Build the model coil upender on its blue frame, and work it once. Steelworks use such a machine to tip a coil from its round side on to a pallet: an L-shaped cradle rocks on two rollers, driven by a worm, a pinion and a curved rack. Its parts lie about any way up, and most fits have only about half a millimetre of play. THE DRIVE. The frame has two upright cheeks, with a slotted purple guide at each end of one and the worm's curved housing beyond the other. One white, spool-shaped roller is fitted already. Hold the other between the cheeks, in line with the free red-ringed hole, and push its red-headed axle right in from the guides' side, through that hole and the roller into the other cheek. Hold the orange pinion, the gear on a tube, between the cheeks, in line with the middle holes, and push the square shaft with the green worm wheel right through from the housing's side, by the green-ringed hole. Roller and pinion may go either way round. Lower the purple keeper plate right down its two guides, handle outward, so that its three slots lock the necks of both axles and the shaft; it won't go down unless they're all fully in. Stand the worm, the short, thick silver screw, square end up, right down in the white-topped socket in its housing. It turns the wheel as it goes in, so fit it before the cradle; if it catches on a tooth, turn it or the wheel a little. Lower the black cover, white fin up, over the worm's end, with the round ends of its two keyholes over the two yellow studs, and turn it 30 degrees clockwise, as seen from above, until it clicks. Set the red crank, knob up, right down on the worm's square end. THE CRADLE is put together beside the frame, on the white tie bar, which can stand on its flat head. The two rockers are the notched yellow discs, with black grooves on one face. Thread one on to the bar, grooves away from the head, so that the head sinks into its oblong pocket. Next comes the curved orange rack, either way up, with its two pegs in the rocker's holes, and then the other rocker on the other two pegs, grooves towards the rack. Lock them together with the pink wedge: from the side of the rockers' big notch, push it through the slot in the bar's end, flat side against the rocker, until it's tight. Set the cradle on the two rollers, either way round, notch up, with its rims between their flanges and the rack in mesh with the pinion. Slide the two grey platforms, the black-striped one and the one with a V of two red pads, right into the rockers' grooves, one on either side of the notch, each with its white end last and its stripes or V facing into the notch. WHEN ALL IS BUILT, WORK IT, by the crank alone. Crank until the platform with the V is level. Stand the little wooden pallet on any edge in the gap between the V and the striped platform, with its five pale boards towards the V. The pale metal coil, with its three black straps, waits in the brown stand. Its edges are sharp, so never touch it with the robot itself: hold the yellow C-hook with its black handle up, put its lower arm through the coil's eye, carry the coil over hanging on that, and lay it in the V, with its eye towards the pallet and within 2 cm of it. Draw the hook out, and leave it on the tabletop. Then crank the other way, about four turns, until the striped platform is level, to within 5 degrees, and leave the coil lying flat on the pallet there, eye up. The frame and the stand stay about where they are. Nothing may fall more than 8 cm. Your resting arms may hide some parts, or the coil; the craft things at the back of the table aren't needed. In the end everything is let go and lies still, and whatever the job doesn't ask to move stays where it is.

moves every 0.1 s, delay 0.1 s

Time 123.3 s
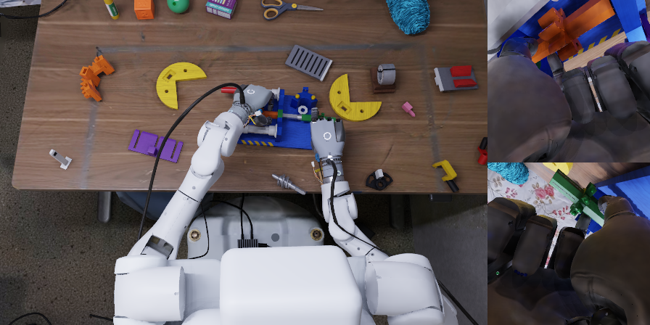C573 R556809382510572569487569429017e604763249 L522809386521598501504498600017e449768274

R513501500
R513501500
R513502501499503498490
R513502501499503498490
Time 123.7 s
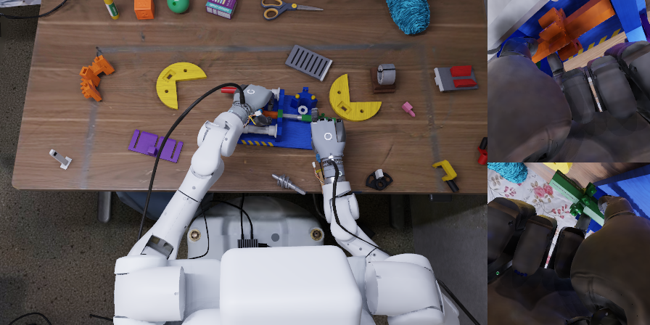C573 R556809382509572569487569429017e605763248 L522809386521598501504498600017e449768274

R513502501500503498490
R513502501
R513502501
R513503501
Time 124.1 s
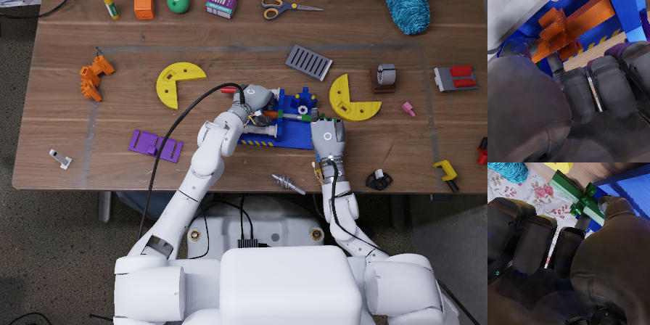C573 R556809382509572569487569429017e605763248 L522809386521598501504498600017e449768274

R513503501
R512502501
R512502501
R512503501
R512503501
R512502501
R512502501 L500499501499500501490
R512502501 L500499501499499502490
R512502501
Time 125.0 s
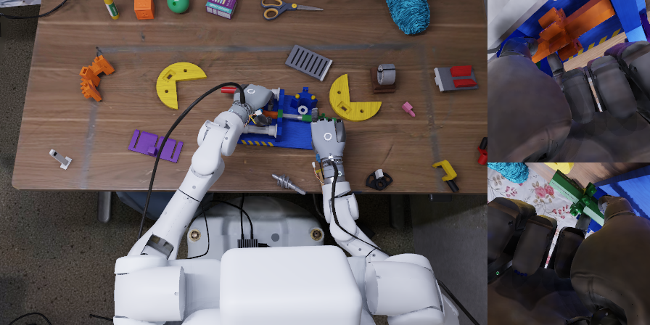C573 R556809381510572569487570429017e605763248 L522809386520598501503499600017e449768274

R512502501
R511502501
R511502501
R511502501
R511502501
R511502501
R511502501
R511502501
R511502501
R511502501
R511502501
R511502501
R511502501 L500498501
R510502501 L500498501
R510502501 L500498501
R510502501 L500498501
R510502501 L500498501
R510502501 L500498501
R510502501 L500498501
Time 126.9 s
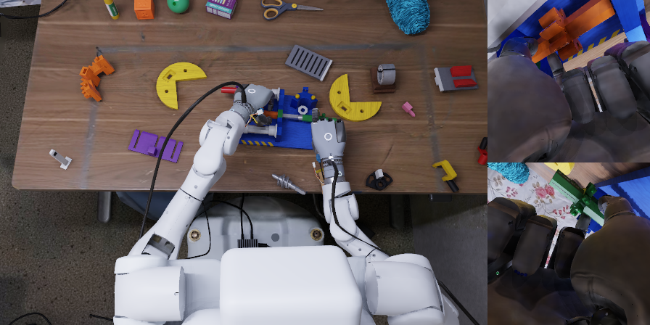C573 R556809381510572569487570429017e605763248 L522809386519598500503499600017e450768275

R510502502
R509502502
R504501501
R502500501
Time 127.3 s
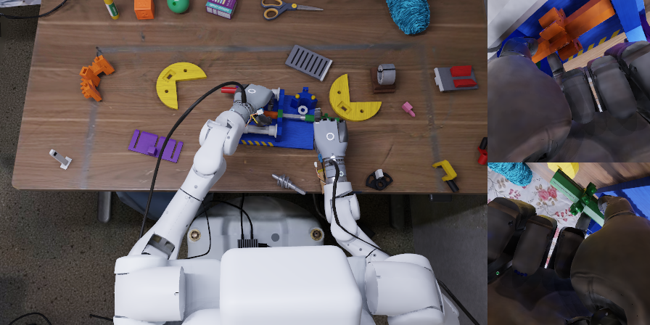C573 R558809382511572569487570430017e605763248 L522809386519598500503499600017e450768275

R502500501
R502500501
R502500501
R502500501
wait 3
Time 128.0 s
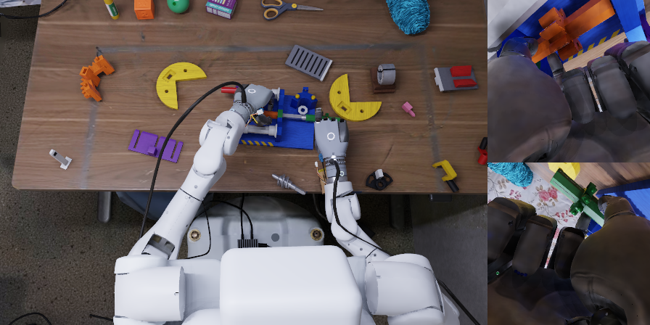C573 R559809382512572569487570429017e605762248 L522809386519598500503499600017e450768275

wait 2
R497500500499498502490
R494500500499497503490
R491499500500496503490
R488499500500496503490
R488499499500496502490
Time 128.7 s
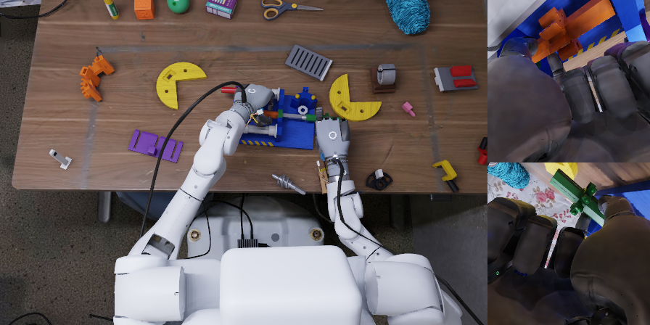C573 R559810382508573568486568428017e607762249 L522808386519598500503499600017e450768275

R488499499500497501490
R488499499500497501490
R488499498
R489499498
R489499498
R489499498
R489499498
R489499498
R489499498
R489499498
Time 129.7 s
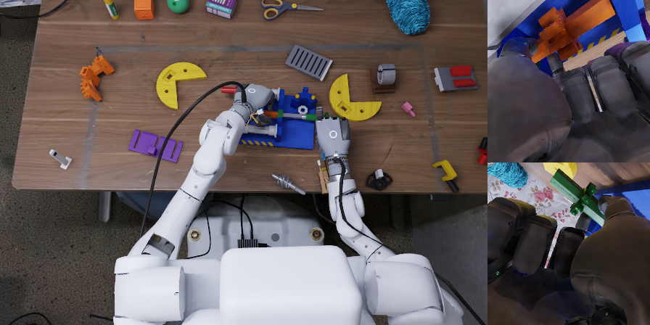C573 R559810383507573568486568428017e607762249 L522808386519598500503499600017e449768275

R489499498
R489499498
R495500498
hold
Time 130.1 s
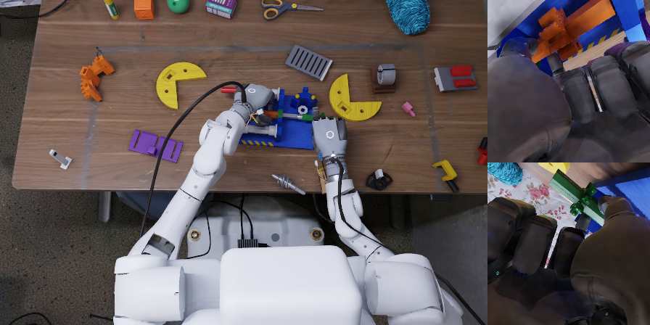C573 R556809382505573568487568427017e607762249 L522808386519598500503499600017e449768275

hold
hold
R502501499500501499490
R502501499
R502502499
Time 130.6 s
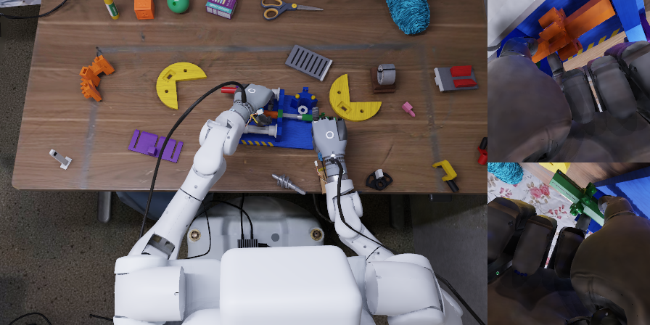C573 R556809382506573568488568428017e607762249 L522808386519598500503499600017e450768275

R502502499
R502501499
R502501499
R502501500
R502501500
R502501500
R502501500
R502501500
R502501500
R502501500
R502501500
R498501500 L499500500
R495502501 L499501499500500501490
R492502502500500501490
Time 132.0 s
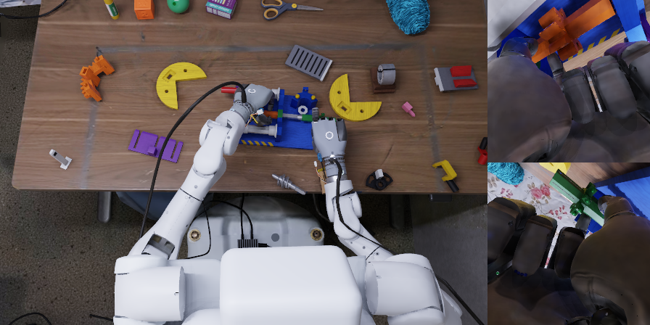C573 R556810382506573568487568428017e606762249 L522808386519598500503499600017e450768275

R493501501
R493500501
R490499501
R488500501
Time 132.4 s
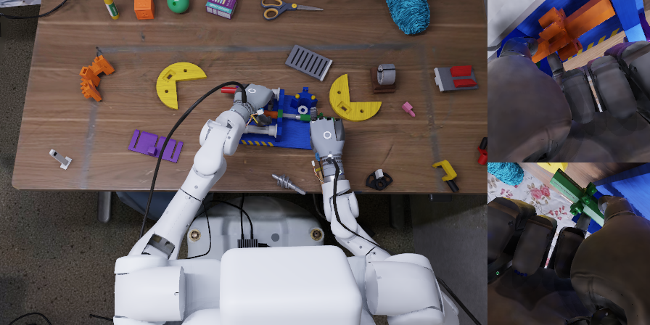C573 R555810382507573568486568428016e605763249 L522808386519598501503499600017e450768275

R489500500 L500502499
R491500500 L500502499
R492500499 L500502499
R492500499 L500502499
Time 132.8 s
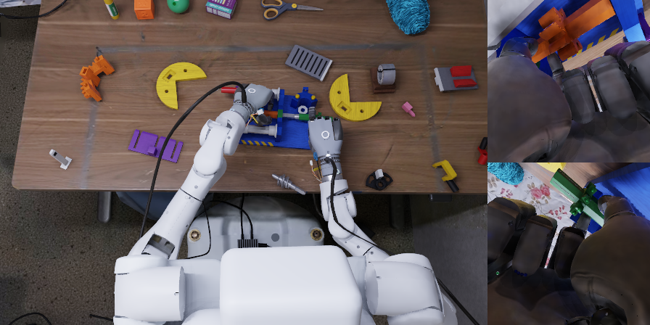C573 R554810383507573568486568428016e604763250 L522808386519598501503499600017e450768275

R492500499 L500502499
R492500499 L500502499
R492500499 L500502499
R492500499 L500502499
R492500499 L500502499
R492500499 L500502499
R492500499 L500502499
R492500499
R492500499
R492500499
R494500499499500499490 L500503499
R495499498499501498490 L501505499499500499490
R495500498 L501504499
R495500499 L500504499
R495501499 L500503498
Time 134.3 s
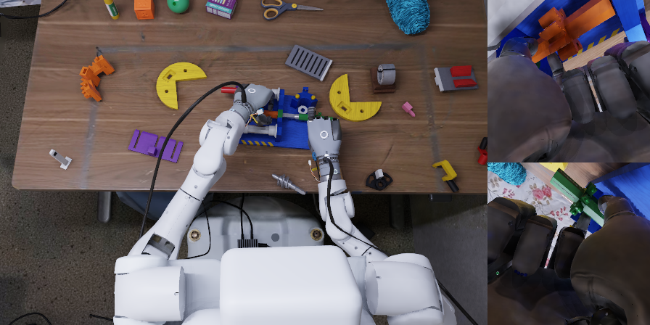C573 R554809382510573567487568428016e603764250 L522808386519598500503499600017e449768275

R495501499 L499503497
R495501499 L500502498
R495501499 L500501498
R495500499 L500501499
R496500499 L500501500
R497500500 L500501501
R497500500 L500502501
R497500499 L500502500
R497500499 L500502499
R497500500
R497500500
R497500499
R497500499
R497500500
R497500500
R497500499
R497500499
R497500500
R497500500
R497500499
R497500499
R497500500
R500500499
R503500499
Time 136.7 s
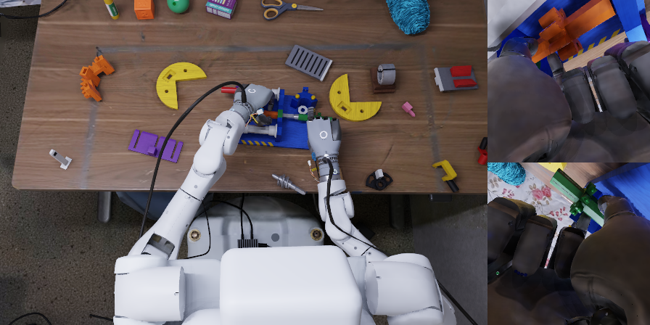C573 R553810382510573567487568428016e603764249 L522809386519598500503499600017e449768275

R503500499
R506500499
R508500499
R509500499
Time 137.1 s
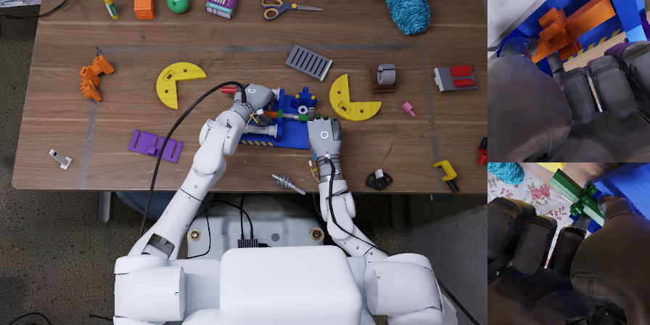C573 R553809382508574567487568428016e604763249 L522809386519598500503499600017e449768275

R508500499
R508501500
R508501500
R508501500
R508501500
R508501500
R508501500
R508501500
R508501500
R508501500
R508501500
R508501500
R508501500
R508501500
R508501500 L500501499499499501490
R508501500
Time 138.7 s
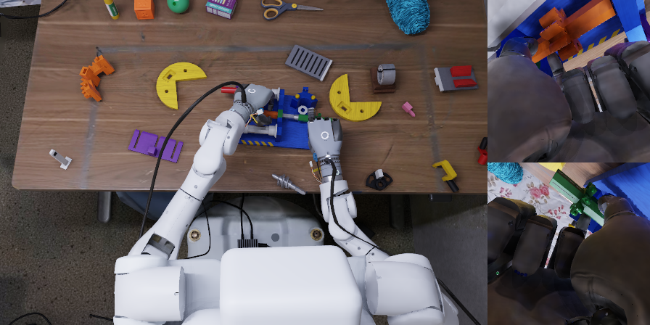C573 R553809382507573567487568428016e605763249 L522809386519598500503499600017e450768275

R508501501
R508501501
R508502501
R508502500
R508501500
R508501501
R508502501
R508502501
R508502501
R508502501
R508502501
R508502501
R508502501 L500500499
R508502501 L500500498500499499490
R508502501 L500500498
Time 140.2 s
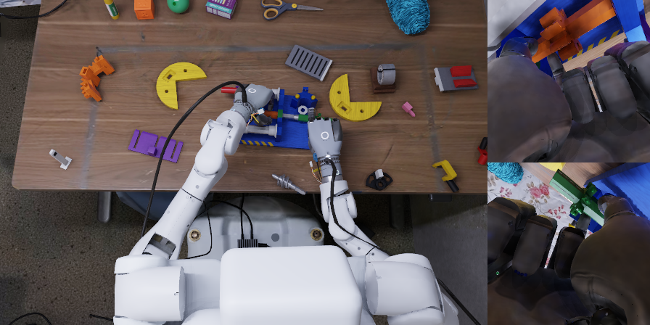C573 R553809382507573568487568428016e605763249 L522809386519598500502500600017e450768275

R508502501 L500500499
R508502500
R508502500
R508502501
R507502501
R507502500
R507502500
R507502501
R507502501
R506502500
R506502500
R506502501
R506502501
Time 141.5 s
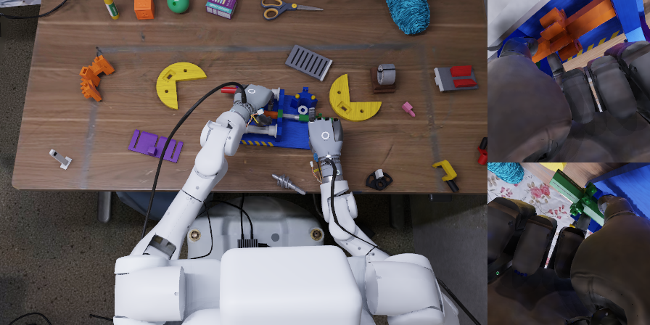C573 R554809382508573568487568428016e605763249 L522808386520598500501500600017e450768274

R506502500
R506502500
R505502501498500500490
R504503502497498501490
R504502502
R503501501
R503502501
